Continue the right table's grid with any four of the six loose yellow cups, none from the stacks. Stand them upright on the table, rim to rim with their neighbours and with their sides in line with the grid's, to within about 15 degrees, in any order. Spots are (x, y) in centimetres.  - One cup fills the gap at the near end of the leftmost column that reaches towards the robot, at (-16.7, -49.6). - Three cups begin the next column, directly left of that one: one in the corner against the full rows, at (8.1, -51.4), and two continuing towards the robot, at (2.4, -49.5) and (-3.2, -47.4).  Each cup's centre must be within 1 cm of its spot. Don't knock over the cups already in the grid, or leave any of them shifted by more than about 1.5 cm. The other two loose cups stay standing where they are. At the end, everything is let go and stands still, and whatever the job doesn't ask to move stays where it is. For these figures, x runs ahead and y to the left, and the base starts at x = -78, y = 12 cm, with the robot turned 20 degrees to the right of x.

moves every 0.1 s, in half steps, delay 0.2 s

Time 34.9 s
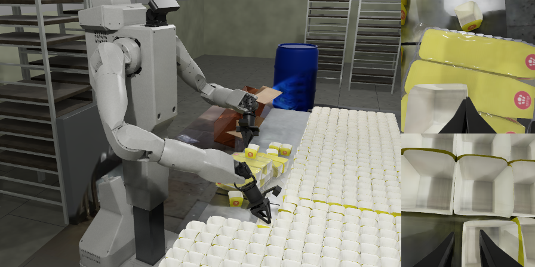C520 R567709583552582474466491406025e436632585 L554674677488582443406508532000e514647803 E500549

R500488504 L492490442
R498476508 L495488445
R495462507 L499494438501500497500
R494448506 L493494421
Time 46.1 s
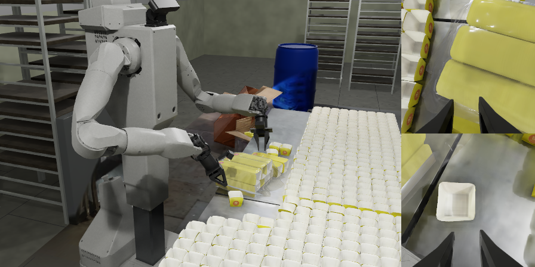C520 R527692628558581493503489401025e406627576 L573677687497581441402510520026e505655800 E500549

R505500541 L505510553501498502500
R501502509 L505510560
R498504492 L511512577
R498504492 L506512554504498502500
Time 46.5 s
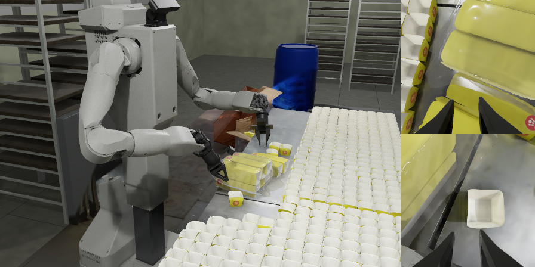C520 R529692639558581495503492400025e409632579 L577677701498581441402511517026e503651808 E500549

R499504494 L505514553
R499504494 L505518560500498504500
R499504494 L511520577
R497502495 L506520557
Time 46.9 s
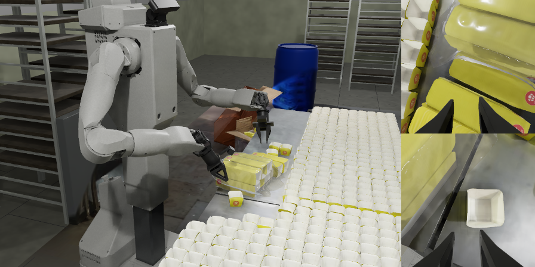C520 R529693638558581495503492400025e409632579 L580678711499581441402511516026e500649814 E500549

L504522551502498503500
L507524559
L513524574
Re506492494 L506524554
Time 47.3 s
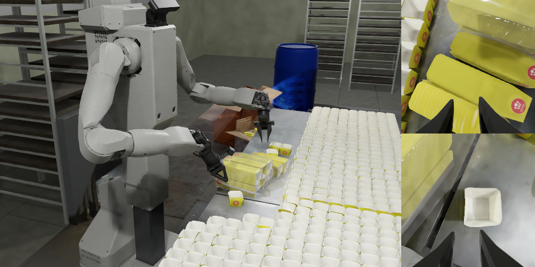C520 R528693637558581494503491400025e409632579 L582680721500581441402511515026e497647819 E500549

Re508490493 L503522549502498503500
R503498498 L507524559501496502500
R505496497 L513526574
R503498501 L505524553
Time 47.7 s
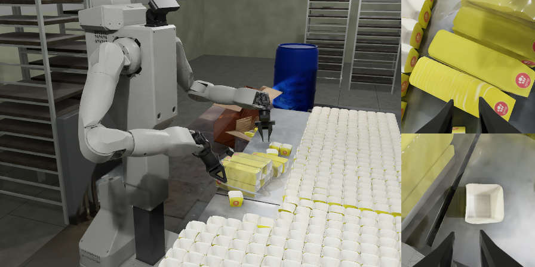C520 R528694638557582494503491400025e409631579 L585684731501581441402511514026e494645823 E500549

R503498501 L503522549
L511522558499498503500
L515522568
L509520555
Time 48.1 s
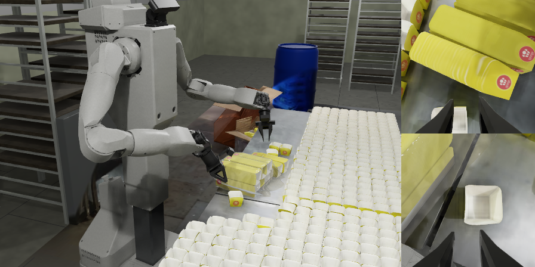C520 R528693638557582494503491400025e410631578 L588687742502581441401511513026e492643826 E500549

L502518538500498504500
L502514536
L504512535
L505512532
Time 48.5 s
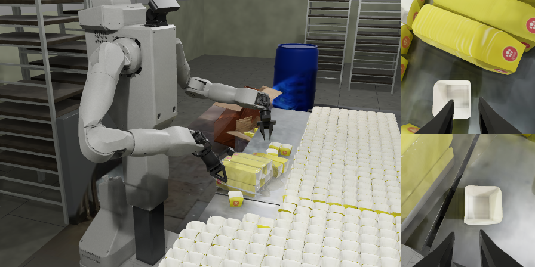C520 R528693638557582494503491400025e410631578 L591691752502581442401511511026e490642828 E500549

L501510525
L501506521
L501506518501498502500
L500506516
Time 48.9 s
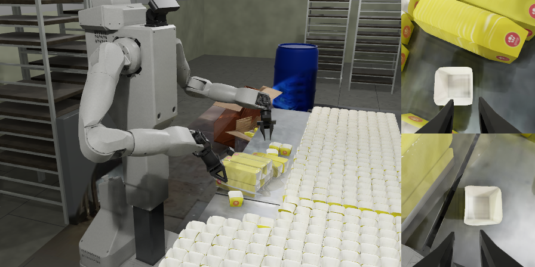C520 R528693638557582494503491400025e410631578 L592692756502581442401510511026e490641829 E500549

L500506516
Re506492494 L500506516
Re506492494 L500504512
L497502506
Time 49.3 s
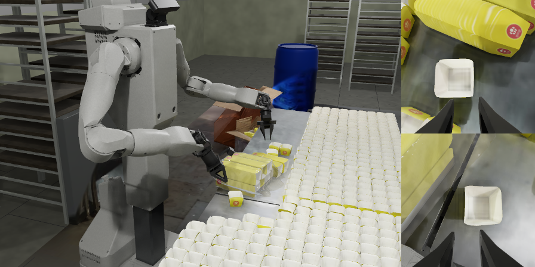C520 R528693638558582495503492400025e410630578 L592693759503582442401510510026e490641829 E500549

L497502502
hold
hold
hold
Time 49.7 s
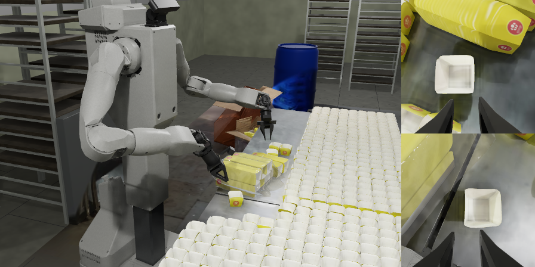C520 R529692637558581494503491400025e411629578 L592693760503582442401510510026e490641830 E500549

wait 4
R517518502 L494514482
R535534500 L490526467
R547546500 L485536455
R547540517 L490534455
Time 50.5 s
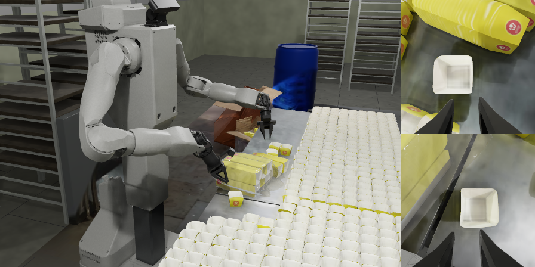C520 R530696634557582492501489401025e412630579 L591696758501582442401509511026e490641829 E500549

R532522516502496499500 L499518470
R521520508 L503518482
R517526502 L506522487
R514528501 L506524487
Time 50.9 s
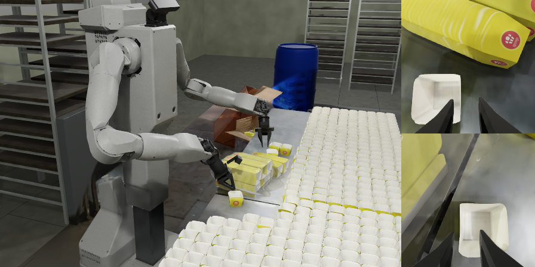C520 R537702637557582495503491400025e417633581 L589701752501581442401508511026e489644826 E500549

R511524503 L501522486
R510514508 L503514489
R508512509 L505512492
R506514506 L505512492
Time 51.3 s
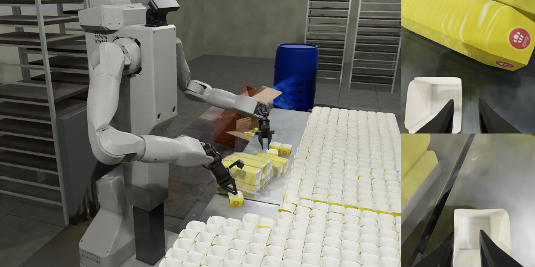C520 R539707635557582493502490401025e419634582 L589705750501582442401508510026e489646824 E500549

R505516504 L505516492
R504512507 L502512492
R505510509e499512510 L503510494
R507510508e499512510 L503508494
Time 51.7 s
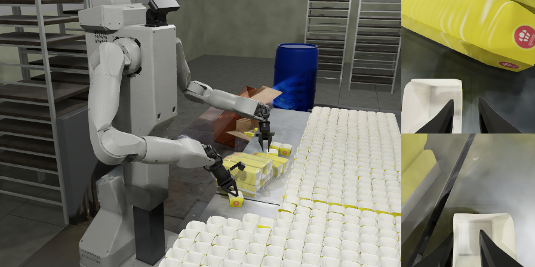C520 R540709634557582493502490401025e420635583 L589708750501582442401508510026e490646823 E500549

R501510509503500501474 L503506494499502498474
R501504509503498501474 L503504494499502498474
R500500507500498500487 L502502496500500500487
R500500504 L502500496
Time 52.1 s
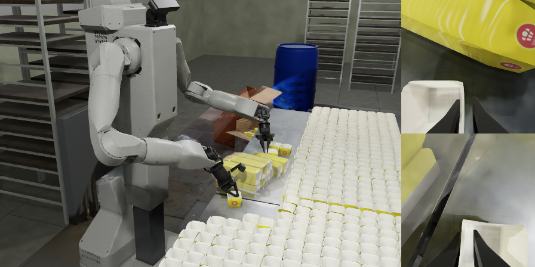C520 R541710634558581494502490400001e420636584 L589708749501581442401508511000e490647823 E500549

R500500504 L502500496
R500502504 L502500496
R500502504 L502502496
R499502505 L500502496
R501500506
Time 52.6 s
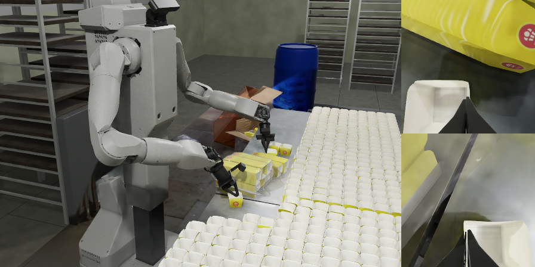C520 R541710635558581494502491400001e420636584 L590708749501581442401509511000e490647822 E500549

R500500504
R501500506
R500502507
R500500504
R501500506
R501500506
R500500504
R500500504
R500502507
R500502507
R500500504
R501500506
R501500506
R499500505
R501500506
R501500506
R500500504
R500502507
R500502507
R500500504
R500500504
R500500504
R500488507 L500488500
R500478507 L500476500
R481466488502506499499 L504450502
R462460471502510499499 L505426501
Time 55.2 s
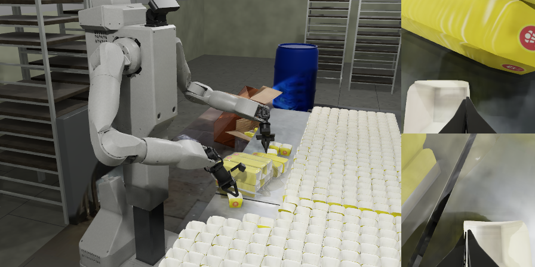C520 R540709635557582494503490401001e418636583 L589708748501582442401508510000e490647823 E500549

R464470466500510500499 L509436507
R451494457498512501499 L506446506
R445502458500514500499 L499448503
R434504460503514501499 L500442504
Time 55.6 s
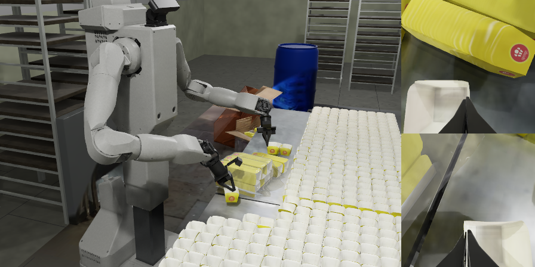C520 R534702628558581489494490401001e411633580 L590696748501582442401509510000e491644825 E500549

R451504468501510502499e447498496 L505452504
R455502459498512501499e446498499 L508474505
R446502460500514500499 L501492502
R434506462503514501499 L499496503
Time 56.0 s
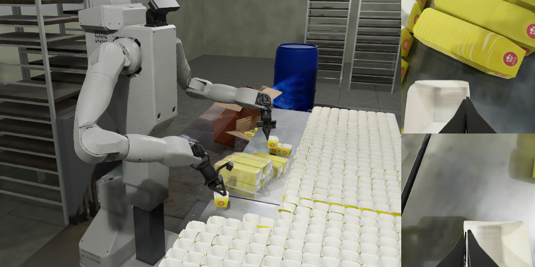C520 R525702620556581484486490401001e402631579 L591689749502582442401510510000e491643827 E500549

R452506473501510502499
R452502458499512503499 L501496502
R451498457500516500499 L500496500
R448496454502516499499e444480496 L500496500
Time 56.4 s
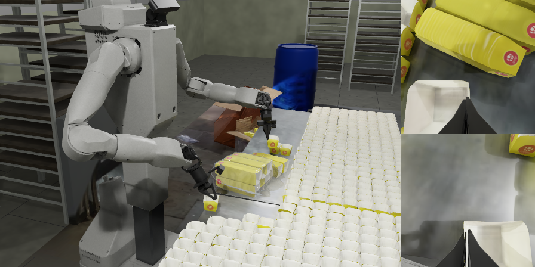C520 R514704614554582480477491403001e392627577 L591689749502582442401509510000e492642827 E500549

R454500465500510500499e453486500 L501496502
R459514470499506503499 L501496502
R474516476501504502499 L501494502
R486510471 L501494502
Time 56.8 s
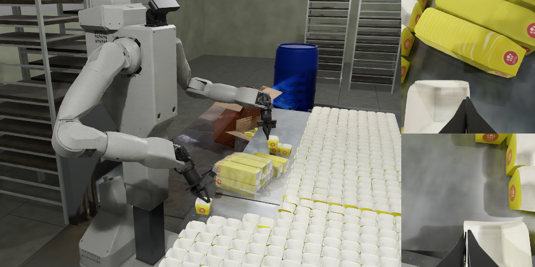C520 R506704606552582476470491405001e385624576 L591689749502582443401509510000e492642827 E500549

R488508475500504500499 L501494502
R490506478 L501494502
R491506480 L501496502
R493504483500502500499
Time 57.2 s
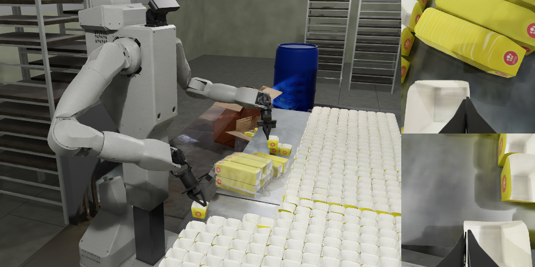C520 R505705603552582476469491405001e383623576 L590689749502582442401509510000e492642827 E500549

R493504483
R494504485500504500499
R494504485e489502504
R497502490
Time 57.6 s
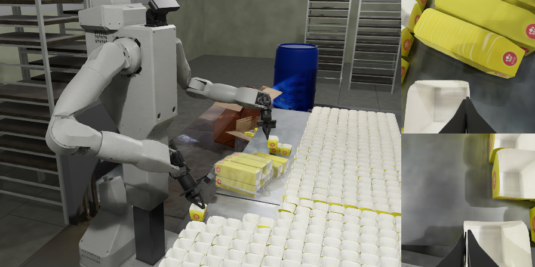C520 R503706600552582475468491406001e382622576 L590689749502582442401509510000e491642827 E500549

R496506498
R495506503
R498504504
R499504503
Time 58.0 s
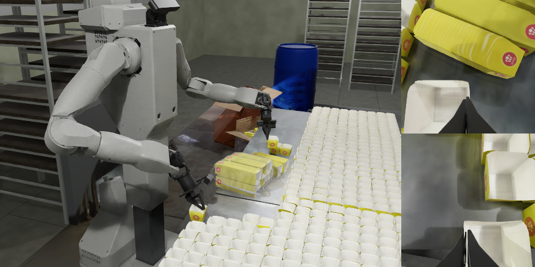C520 R504705598552581474466491406001e381622576 L590689749501581442401509510000e491642827 E500549

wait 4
R500504496 L489488474
R501504490 L477476449
R504504486 L471468431
R504502491 L480484454
R505502488 L484484456501504497500
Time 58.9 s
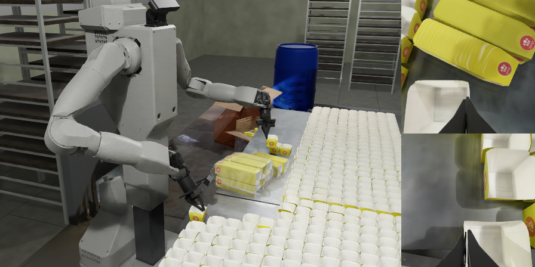C520 R504706597552582474467492406001e381622576 L586685742500582442401508510000e492643827 E500549

R507502484 L480476447
R508502479 L475472434501504497500
R508500486 L483478452
R506500487 L488480456
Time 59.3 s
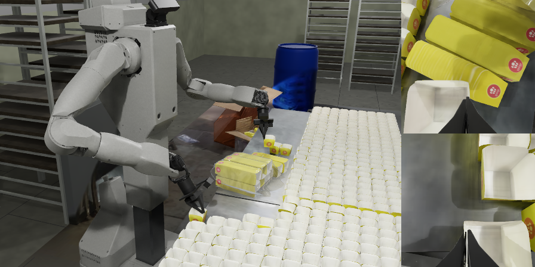C520 R504708595551582474467492406001e381622576 L581681731499582442401508513000e493644825 E500549

R506500487 L482478446499502498500
R508502482 L474472432499506498500
R506500487 L482478450
R506498490 L490482455
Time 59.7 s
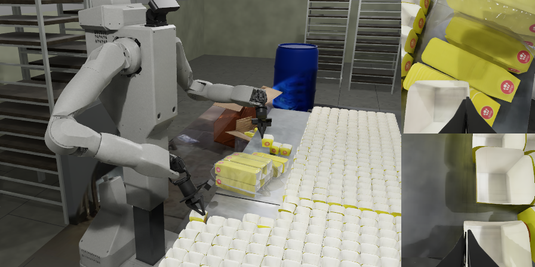C520 R504709593551582474467492406001e381622576 L577677721498581442401508515000e495645822 E500549

R507498491 L483482443501502497500
R507500489 L472482428
R505498492 L482482450
R504498495 L489488453498502497500
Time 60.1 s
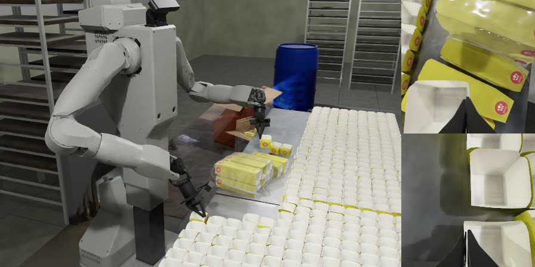C520 R504709591551582474467491406001e381622576 L573675713497582443402508516000e497647819 E500549

R504498495 L482494441499504498500
R506498494 L473494426e523514463
R504498495 L484494449
R505496497e496506505 L489490453500502496500
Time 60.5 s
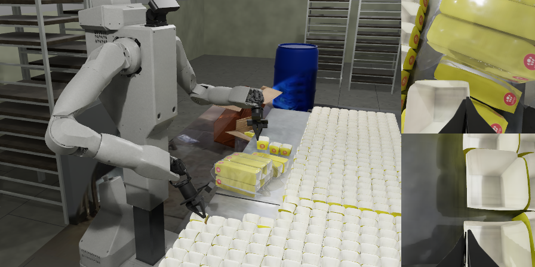C520 R505710590551582474467491406001e382622576 L568675703495582443402507518000e500649814 E500549

R505496497 L485492444501502497500
R503498498 L474496425499504498500
R497506502 L483494447
R497504502502500499526 L487492450498502497500
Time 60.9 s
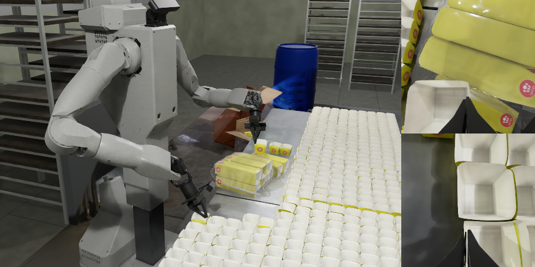C520 R506708588552581473466490406001e381622576 L564674693494582443402507520000e502651809 E500549

R500500500500500500526 L483494443500502496500
R502496499500500500519 L474494425
R504496500 L482492446
R502492499 L486492448499504498500e502522452
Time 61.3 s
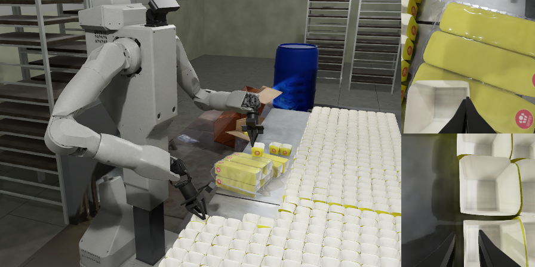C520 R505709589551582474467491406025e381622576 L559675682493582443403508522000e504654801 E500549

R503486501 L484494442e503522445
R500484500 L472492421497504499500
R501486502 L477494444
R499474503 L486496453
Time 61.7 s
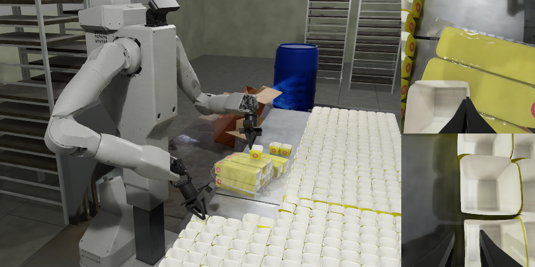C520 R505708590551582475467492406025e381621576 L554673670492581442404508525000e505658792 E500549

R497458502 L485498444501502497500
R498446504 L474498425
R498464501 L479494445e490522443
R490468476 L487492450498502497500e484522442
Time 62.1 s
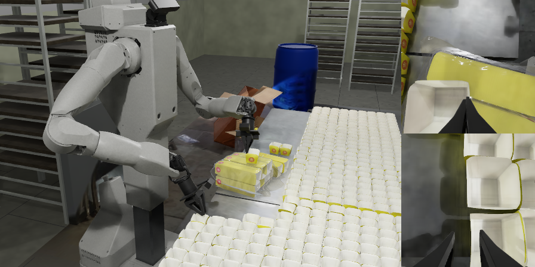C520 R504702592551582475467492406025e379619575 L550674660491582443404508527000e505661783 E500549

R484464456 L482494438
R477454437 L464502424498504501500
R489464453 L475494445
R484476456e475474496 L487492450499502498500
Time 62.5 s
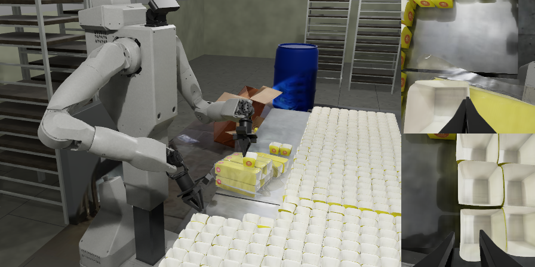C520 R500696584551582474467491406025e375613573 L544674649489581443405508529000e504663773 E500549

R478482450e473470497 L488500444501502497500e484514437
R467490440 L477504425e476518419
R472496456 L470496441
R476492447 L470508446498506501500
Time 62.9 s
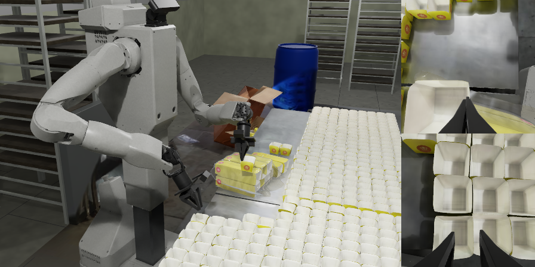C520 R499693578552582476468493406025e372608572 L544674641491582443405510528000e503665765 E500549

R478490446 L484518445
R472488433 L483522431500502496500e466512430
R471486427 L465526425e453514423
R468484419 L461530426498506501500
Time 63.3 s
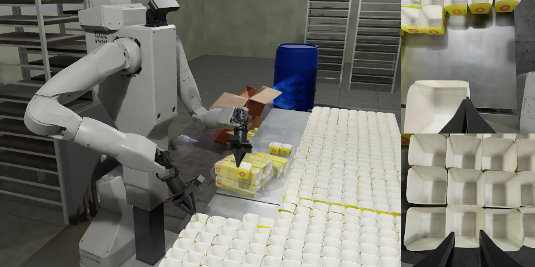C520 R493692567552582476468493406025e367600570 L539678629490582443406510531000e498667753 E500549

R470486425 L465540432
R482490453 L484526461e466506458
R493492476 L486524460e459506454
R504494495 L477526446
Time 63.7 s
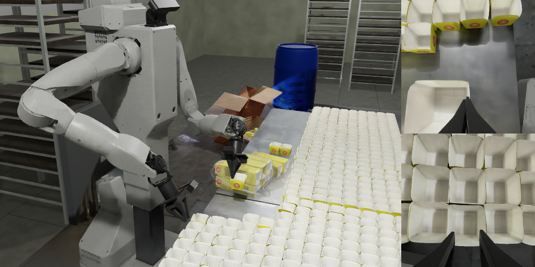C520 R487691555551582475467492406025e364595570 L534685620488582445406509533000e492668743 E500549

R506494499 L466540434
R507494500 L473528458
R507494500 L483524459
R507494500 L485534451
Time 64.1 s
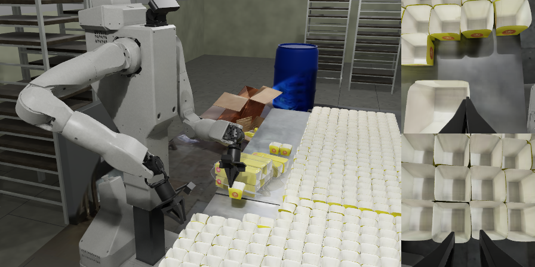C520 R486691554550582474466490406025e364594570 L529691610487582444406508534000e486668734 E500549

R505496501 L481542444e473494451
R504498502 L479524457
L486518464
L493520469
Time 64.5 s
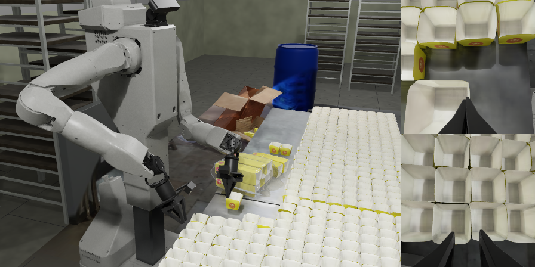C520 R486691554551582474466491406025e364594570 L526698603486582444406507533000e483668729 E500549

L498524473
L495518475
L497510476e513494490
L499506479e518494494
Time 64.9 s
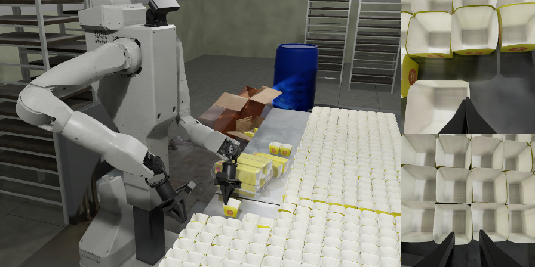C520 R487690554551582474466491406025e364594570 L525702599487582444406508533000e482667726 E500549

L500504484
L505508488
L502510487
L500508484
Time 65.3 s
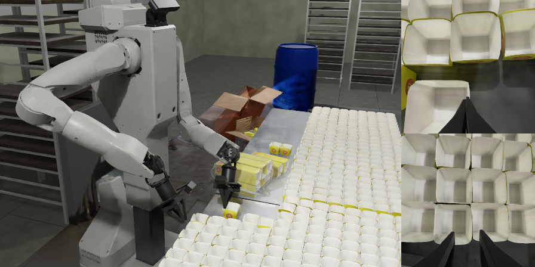C520 R487690554551582474466491406025e364594570 L525704597487582444406508533000e483666724 E500549

L498498485e512496497
L498494489e514498501
L502494496
L506498499
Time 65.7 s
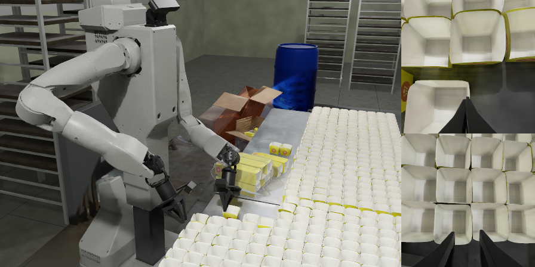C520 R487690554551582474466491406025e364594570 L524706595486581444406508534000e484666723 E500549

L503498498
L502496496
L502496496
L503496498
L503496498
L503498498
L503498498
L503498498
L502498496
L501498497
L501496497
hold
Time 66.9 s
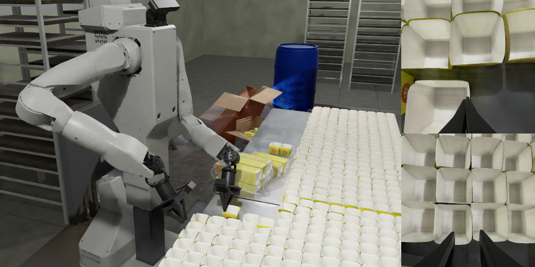C520 R487690554551582474466491406025e364594570 L524705595487582444406509534000e485666723 E500549

hold
L506500494
L508502490
L512504486
L510504482
L511502480e522490490
